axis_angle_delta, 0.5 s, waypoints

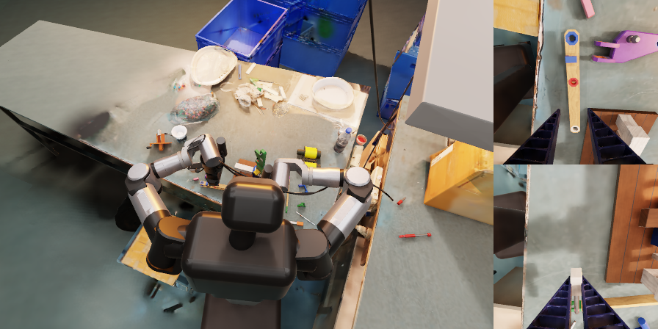R 293 -107 59, 2 13 -99, 99 -14 0, 14. L 362 143 78, 1 0 -100, 100 -9 1, 38. Camera -172 -22 1221, 49 3 -87, 8 -100 1

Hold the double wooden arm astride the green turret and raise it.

right position: 0.0 0.0 0.1; rotation: -0.76 -0.65 -0.02 0.1; gripper: 0.0
left position: 0.0 -0.2 -6.2; rotation: -0.36 0.83 0.42 0.6; gripper: 3.8
